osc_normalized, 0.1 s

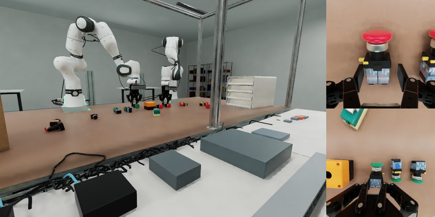R 292 -132 44, -1 -1 -100, -2 -100 1, 36. L 305 185 28, 0 -1 -100, -1 -100 1, 55. Camera 1474 -734 245, -78 60 -17, 61 80 1

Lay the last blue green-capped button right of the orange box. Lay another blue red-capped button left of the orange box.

[-0.001, 0.001, -0.010, 0.000, 0.000, 0.000, 0.99, -0.003, 0.002, 0.050, 0.006, 0.003, -0.004, -0.37]
